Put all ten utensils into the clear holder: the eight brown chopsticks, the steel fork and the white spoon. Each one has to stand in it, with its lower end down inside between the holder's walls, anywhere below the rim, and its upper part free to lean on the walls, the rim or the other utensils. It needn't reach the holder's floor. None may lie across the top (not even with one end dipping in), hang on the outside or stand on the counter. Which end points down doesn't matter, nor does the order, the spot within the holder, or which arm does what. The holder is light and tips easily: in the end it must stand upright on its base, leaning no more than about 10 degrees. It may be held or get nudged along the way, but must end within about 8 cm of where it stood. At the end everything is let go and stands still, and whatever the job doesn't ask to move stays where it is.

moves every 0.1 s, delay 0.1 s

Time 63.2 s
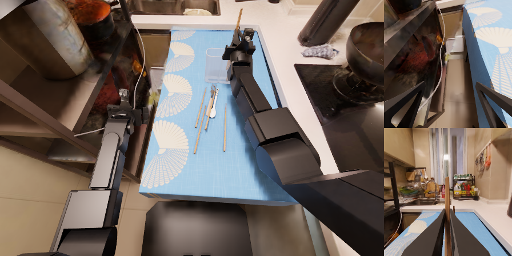C560 R542580400499468595600503502009e566589281 L439629351491552585599514502099e434606232

R501523497498501501517
R501515497498500501517e503502498
R503510498498500501512e505502499
R502508498
R504507498
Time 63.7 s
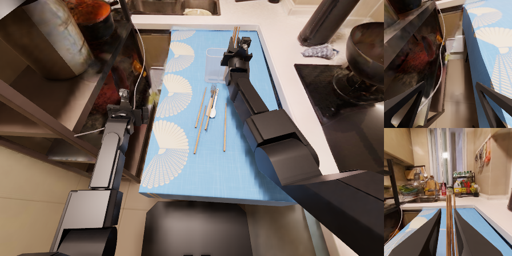C560 R541584400500469595600505502025e565589281 L439629351491552585599514502099e434606232

R505507498
R504506498
R503506498
R500504499
hold
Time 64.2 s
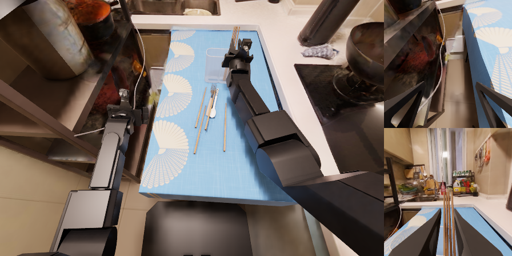C560 R542585399500470595600505501025e566591279 L439629351491552585599514502099e434606232

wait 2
R498498486
R497496471
R494496454498500500500
R493495448495500500500
R491495451486500501500
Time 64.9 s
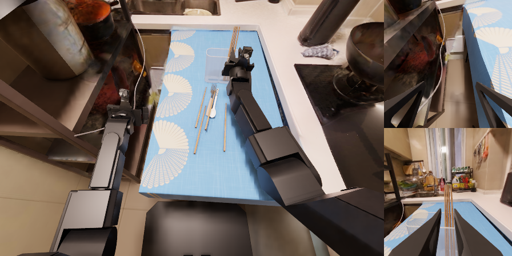C560 R542589388502478597600505499025e568597270 L439629351491552585599514502099e434606232

R492499456477500501500
R492501458476501502500
R493506457476501502500
R491516458474501502505
R491521459473501502505
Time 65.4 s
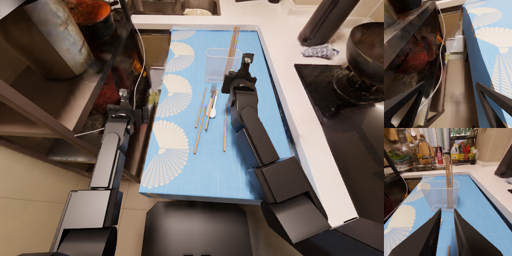C560 R539600364504532595600505494026e569604253 L439629351491552585599514502099e434606232

R491524463473502502500
R492525466473502501500e499501500
R490528472472501502500e498499508
R492527479472500501500
R498523490474502501500
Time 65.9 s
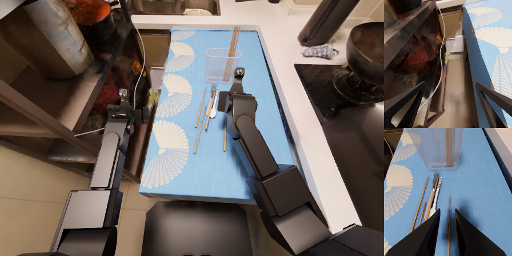C560 R536615346505574567599503490029e568605251 L439629351491552585599514502099e434606232

R500521498476503500500
R499524502486502500500
R500528505496501500500
R502521501
R500514497
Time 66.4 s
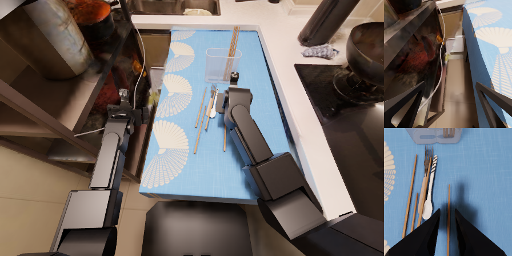C560 R536625345506588547599499488029e567603257 L439629351491552585599514502099e434606232

R499504499
R499502501
R499502501
R499502501
R498502501
R499502500
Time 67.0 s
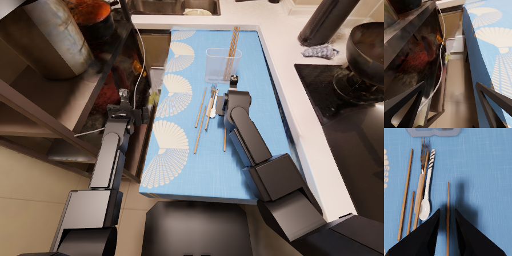C560 R536627344506589545599499488029e566603256 L439629351491552585599514502099e434606232

hold
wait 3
R501505500
R503508500500502500500
R502514499
R500518498
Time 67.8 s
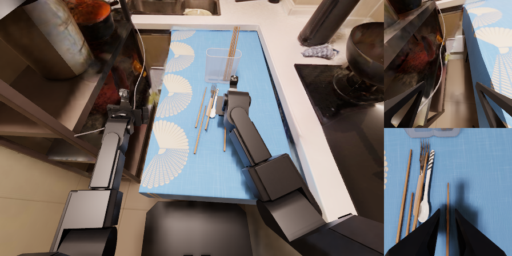C560 R537628345507588546599499487029e566603256 L439629351491552585599514502099e434606232

R499517497
R500515497e505500500
R499510499e506500502
R501507500
R502504501
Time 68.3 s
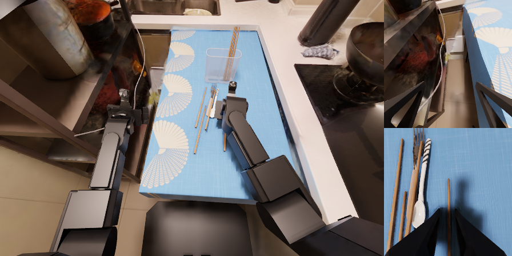C560 R536634344506589545599501486029e566604255 L439629351491552585599514502099e434606232

R503504500
R503504500
R503504500
R503503501
R503503501
R503503500
R503504500
R503504500
R503504500
R503504500
R503503500
R503503501
R503503501500500499471
R503504500500500499471
R500504499499499499483
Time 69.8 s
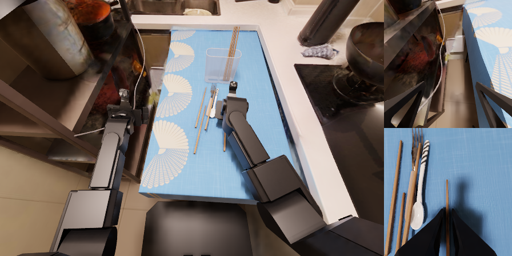C560 R537634345507588546599500485011e566604255 L439629351491552585599514502099e434606232

R499502499
R499503499
R498502499
R497493499
R498484500
R498466504502499500496
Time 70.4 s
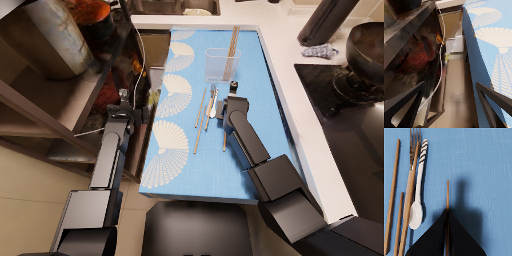C560 R536634344506590543599500486004e567603256 L439629351491552585599514502099e434606232

R501450509505500500496
R502428522518499500496
R503417529529498500496
R504416530533498499496
R506417532533498499496
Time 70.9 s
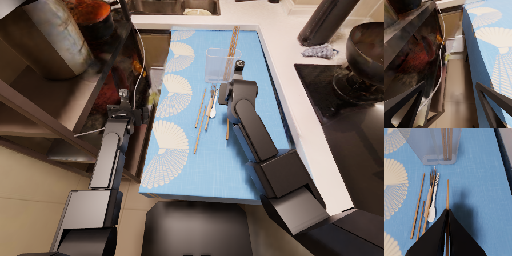C560 R537610351506578562599502487004e569601260 L439629351491552585599514502099e434606232

R506419537532498499496
R507423538531498499496
R506437534527498500496
R508450529523499499496
R508474516512500500496
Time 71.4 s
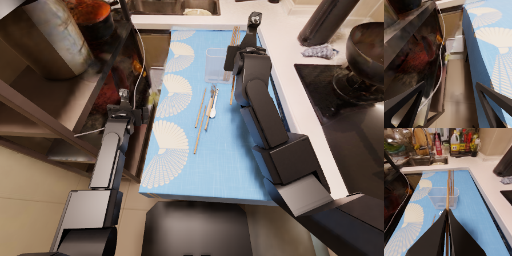C560 R538576368504537593600505494004e571597268 L439629351491552585599514502099e434606232

R506492506503501500496
R504499501
R503498501
R503498501
R503498500
R503498500
R502498500
R502498500
R501498500
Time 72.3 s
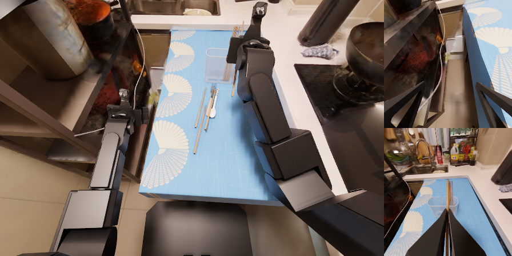C560 R539572371504531595600505494004e572596270 L439629351491552585599514502099e434606232

hold
hold
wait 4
R501486506505500500496
R502471513510499499496
R505456523515499499496
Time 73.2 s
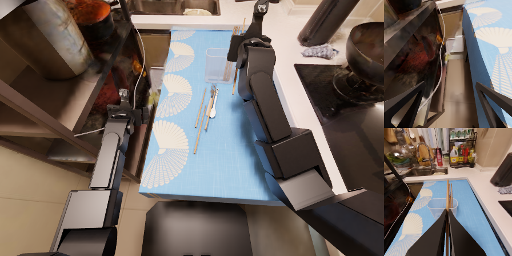C560 R540568373504526596600505494004e572595272 L439629351491552585599514502099e434606232

R507451530517499500496
R510455541520499499496
R511458548522499498496
R514483554522500498496
R514502556523500499496
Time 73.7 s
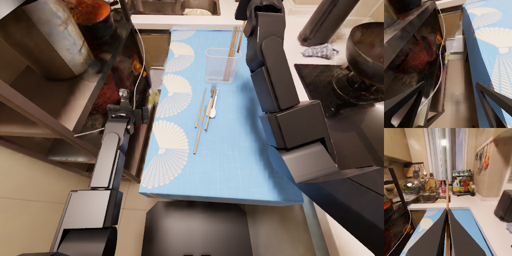C560 R543536392500476597600505501004e574585284 L439629351491552585599514502099e434606232

R511539542511501499496
R506559526501501499496
R497561509
R494562502495500501496
R493562497495500501496
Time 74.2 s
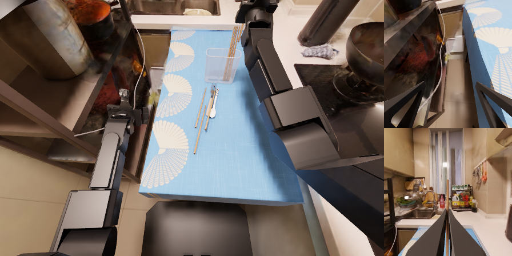C560 R547550403500461592600502501004e573582287 L439629351491552585599514502099e434606232

R493561496496499501496
R493561495496499501496
R494562495495500501496
R493558495495500501496
R493553496496499501496
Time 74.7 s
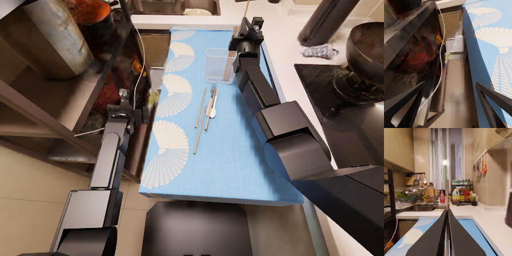C560 R546570401500462592600503501004e571586284 L439629351491552585599514502099e434606232

R494544497497499501496
R496539497496500501496
R496527497496500501517
R495518497497500501517
R495512497498500501514
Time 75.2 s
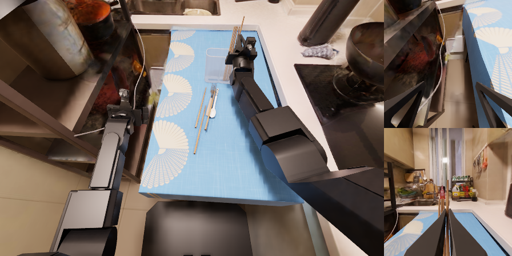C560 R546582400500463593600502501018e569587283 L439629351491552585599514502099e434606232

R494512498
R494512498
R495512498
R497509498
R499507498
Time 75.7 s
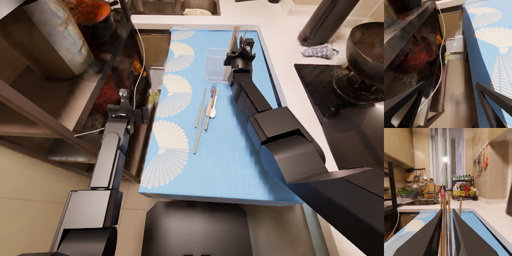C560 R544584400500464593600503501019e568588282 L439629351491552585599514502099e434606232

R499504499
R499502500
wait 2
R498499484
R497496468
R490496454495499501500
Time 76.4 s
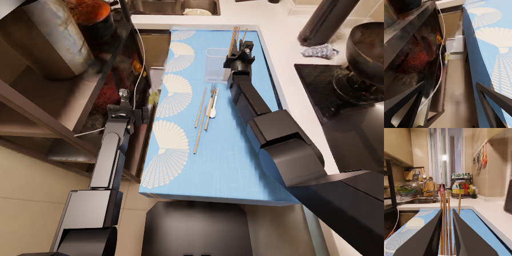C560 R544586397502467594600505500019e568590279 L439629351491552585599514502099e434606232

R487493454490500500500
R480489463484500501500
R474494473476501503500
R470502478473501504507
R461506480473501505507
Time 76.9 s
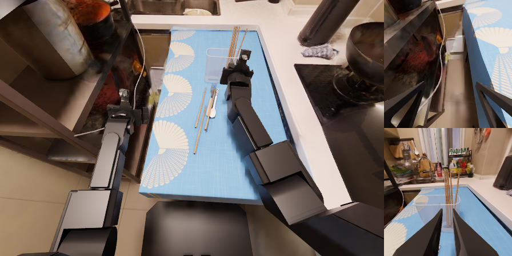C560 R539594379507507600600506492021e567600263 L439629351491552585599514502099e434606232

R460515483472501504507
R462520486471501504500e481492521
R466521491471502503500e484486529
R468521496471501501500
R472528496469502501500
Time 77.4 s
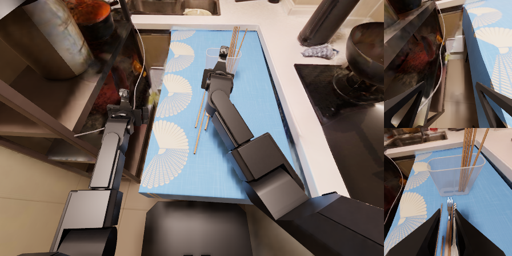C560 R523607370508560579598508484028e557597270 L439629351491552585599514502099e434606232

R475532496468502501500
R487529500469502501500e490472538
R494525501471502501500e495468540
R503525505484501498500
R505531503494501497500
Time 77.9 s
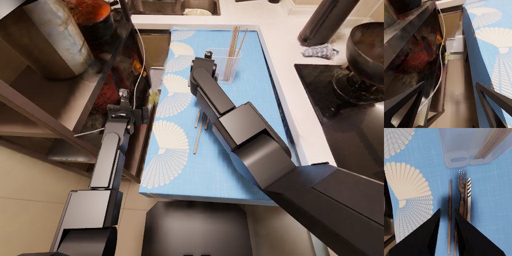C560 R513620368506592539598502479028e548586285 L439629351491552585599514502099e434606232

R504526497497501498500
R500513495
hold
R500498502
R500498502
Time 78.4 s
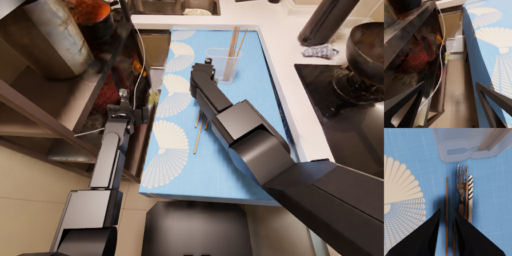C560 R514628367509593535597499478028e548585286 L439629351491552585599514502099e434606232

R500498502
R500498502
R500499502
hold
R499504501
R498507501
R498513500
R499518499
R501518498e503497505
R500516498e504496506
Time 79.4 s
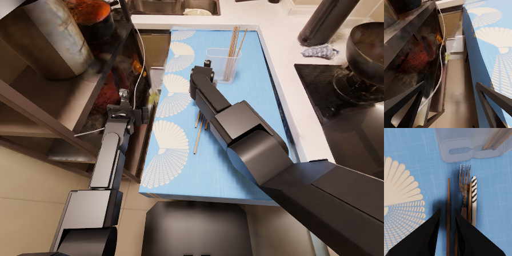C560 R512632367506594535597503477028e547584286 L439629351491552585599514502099e434606232

R505509502500499496500
R508506503
R507504502
R506504501
R506504501
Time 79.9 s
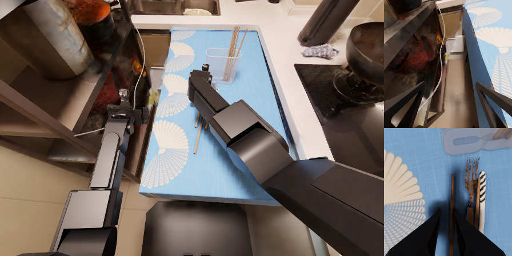C560 R511634367507593535598500478028e547584287 L439629351491552585599514502099e434606232

R506503501
R506503501
R506504501
R506503501
R505503500
R505503500
R505503500
R505503500
R503503500
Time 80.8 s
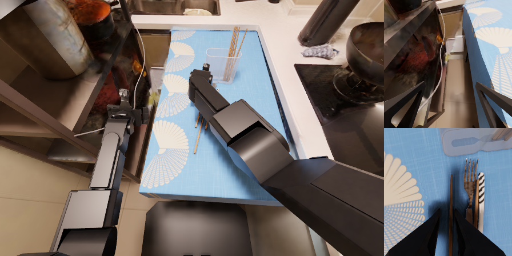C560 R512634368508593535598500478028e547583287 L438629350491552585599514502099e434606232

R502503499
R502503499
R502503499
R502503499
R502503499
R502503500
R502503500
R502503499
R502503499
R502503500
R502502500500501500472
R502503499500501500472
R501503499500500500484
R499502499
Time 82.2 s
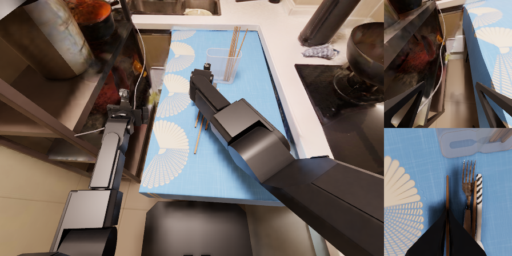C560 R513634368509593535597499477004e547583288 L439629351491552585599514502099e434606232

R498501499
R498501499
R498494499
R498487499
R499473500
R497459503
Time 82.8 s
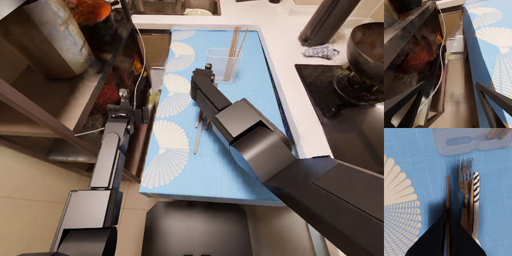C560 R515633367510594532597498476004e549583288 L439629351491552585599514502099e434606232

R497443507513497501496e521498504
R499433509523496500496e527502500
R504425508529494499496
R504425504530494500496
R505430500530493501496
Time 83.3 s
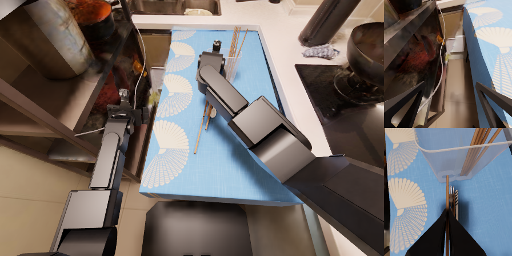C560 R521608371513582556598500478004e561583288 L439629351491552585599514502099e434606232

R510430501531493500496
R514434501530494500496
R514439500529495500496
R512452498524495500496
R510462497519496500496
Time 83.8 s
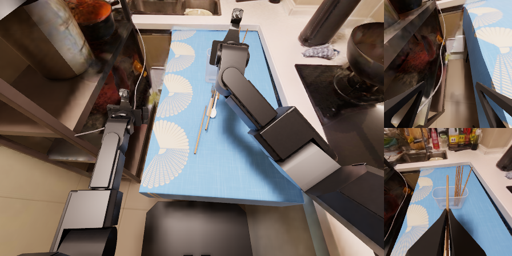C560 R530579374510544589599504487004e574586284 L439629351491552585599514502099e434606232

R505478496511498502496
R497489496504498503496
R492495496501498502496
R493494496501498502496
R493494496502498502496
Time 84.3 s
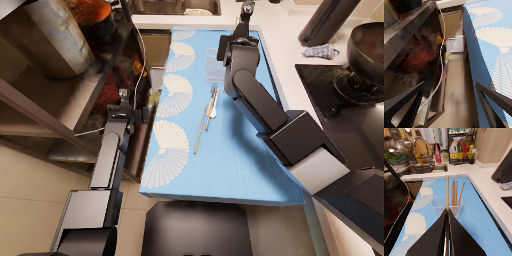C560 R534573374509533594599505489004e578586281 L439629351491552585599514502099e434606232

R493493496502498502496
R494497497
R497499499
hold
hold
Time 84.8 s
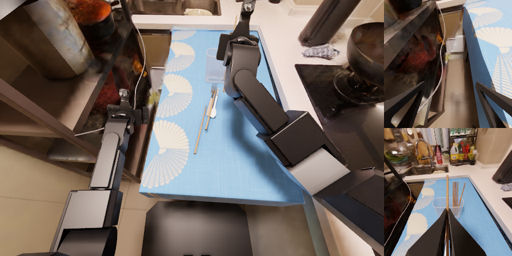C560 R533571373507532595599506491004e578586281 L439629351491552585599514502099e434606232

R498500499
hold
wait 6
R502487506504500500496
R505473512508499499496
R510456522513499499496
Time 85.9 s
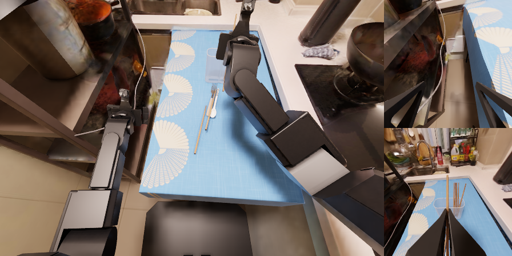C560 R532569374505529596600507493004e578585283 L439629351491552585599514502099e434606232

R515443531518499498496
R523443541521500497496
R530453549521501497496
R534479553521502496496
R534498554522502496496
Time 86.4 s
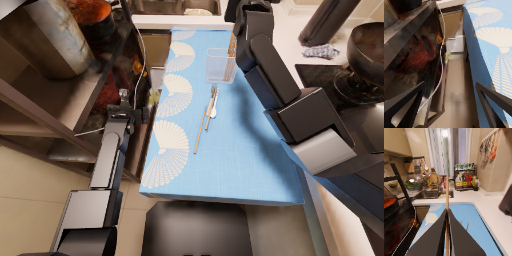C560 R537539392499486599600507502004e580579289 L439629351491552585599514502099e434606232

R527531538511502497496
R521550524501503498496
R509551508
R505553502497502499496e492517488
R501554499497501499496e490519486
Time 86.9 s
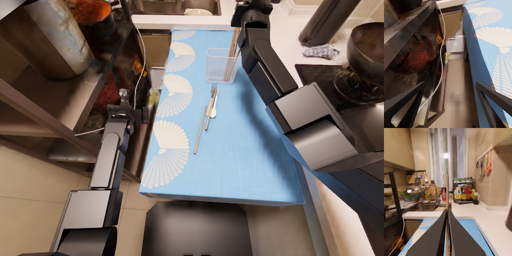C560 R543552401499473596600505502004e580578289 L439629351491552585599514502099e434606232

R500554498
R502553498498502499496
R504554498498502499496
R501551498497501499496
R502547498497501498496
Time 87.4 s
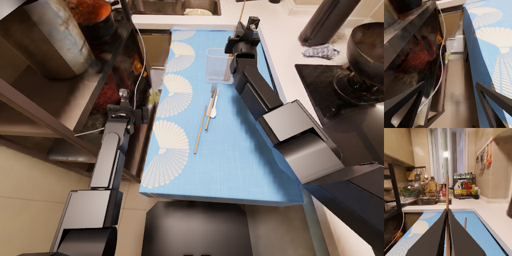C560 R542575399499473596600504502004e575585284 L439629351491552585599514502099e434606232

R503537499497501499496
R503531500497501499496
R502520500498501499517
R502513501498501500517
R502507500499501500514
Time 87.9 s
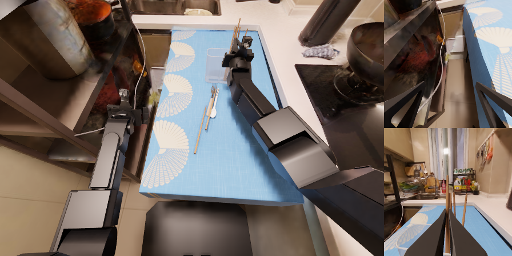C560 R542584398499474597600504502012e573587282 L439629351491552585599514502099e434606232

R503506501
R503506501
R503506501
R502505500
R501502500
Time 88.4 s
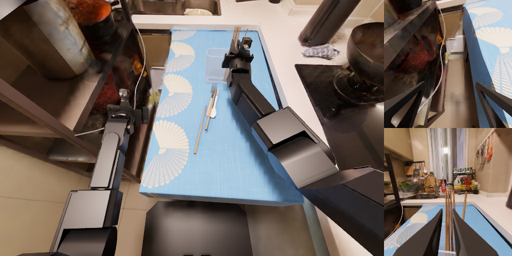C560 R542586398500475597600504501019e573587281 L439629351491552585599514502099e434606232

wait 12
R499499485
R497497470
R488496451497499501500
R487493444493500501500
R475494440485500503507
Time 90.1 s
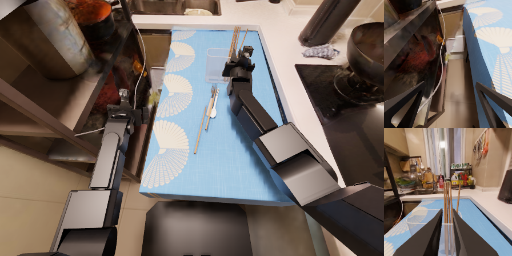C560 R543590386504484599600504496019e575594272 L439629351491552585599514502099e434606232

R467500440477501504507
R461505439476501505509
R458510440476501506506e477516477
R455520441474501506507e469515480
R457525443473503507500
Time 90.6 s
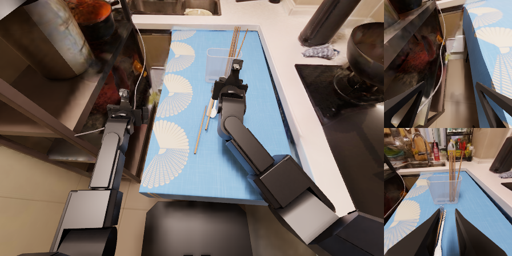C560 R531599357512531594599503486031e571602258 L439629351491552585599514502099e434606232

R464529451472503505500
R467532458471503505500
R477530472473503504500
R484531482473503503500
R495530494484503501500
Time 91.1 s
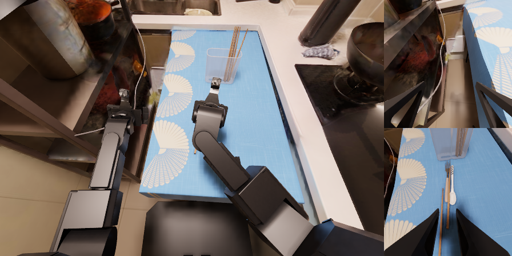C560 R517616334513576564598502478033e558605253 L439629351491552585599514502099e434606232

R500526505496502500500
R501518503e504500503
R500508501e504500504
hold
R500499502
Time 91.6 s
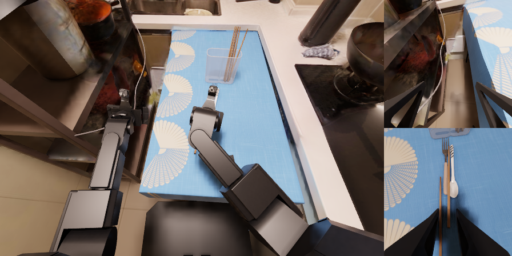C560 R516624334514581556597500475033e555605254 L439629351491552585599514502099e434606232

R500499502
R500499502
R501499503
R501500502
hold
hold
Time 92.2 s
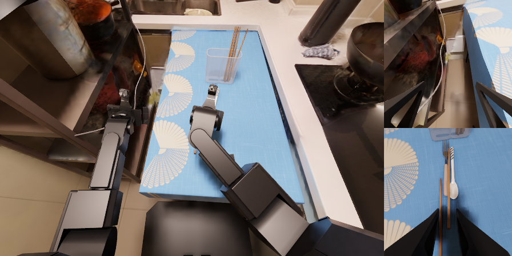C560 R516624334515581557597500475033e556604254 L439629351491552585599514502099e434606232

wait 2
R502505500
R503508499500501500500
R503513499
R502517499
R502518497e505501501
